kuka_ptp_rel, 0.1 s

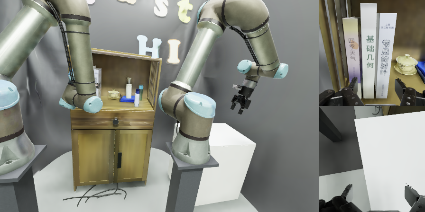R joints 18 -68 99 -109 -85 28, 314 -770 91, 3 22 -98, 99 -17 -1, 88. L joints 46 -55 138 -235 -49 162, 585 174 134, 94 1 -35, 1 -100 0, 66. Camera -462 -28 344, 92 -26 -28, -23 -97 12

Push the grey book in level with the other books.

L: PTP_REL {A1 -0.58, A2 -1.04, A3 0.71, A4 0.63, A5 0.43, A6 -0.59}
L: GRIP(72.4)
